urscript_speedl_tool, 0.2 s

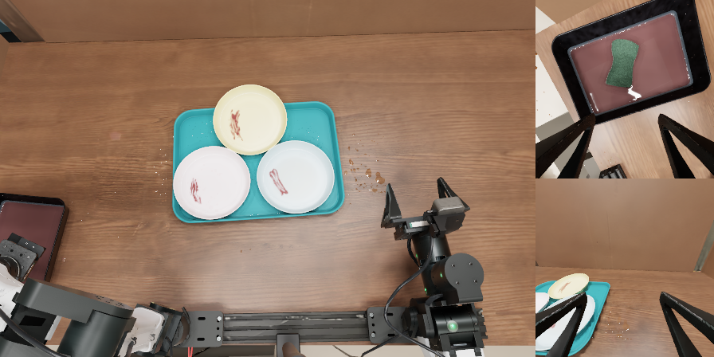R 258 696 224, -12 2 99, 99 0 12, 94. L -521 791 86, -29 95 14, 42 0 91, 81. Camera 898, -2 94 33, 100 2 0

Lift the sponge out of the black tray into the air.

speedl(in_tool([0.000, 0.000, 0.000, 0.00, 0.00, 0.00]), a=5) # right
rq_move(0) # right
speedl(in_tool([0.034, -0.024, 0.062, -0.08, -0.02, 0.14]), a=5) # left
rq_move(39) # left
